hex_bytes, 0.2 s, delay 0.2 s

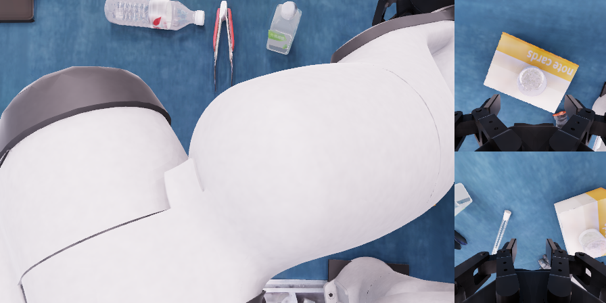R 293 629 308, -17 95 -25, 82 0 -57, 40. L 370 646 141, 5 100 0, 17 0 -99, 85. Camera 846, 0 98 19, 100 0 0

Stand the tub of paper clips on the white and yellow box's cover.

done
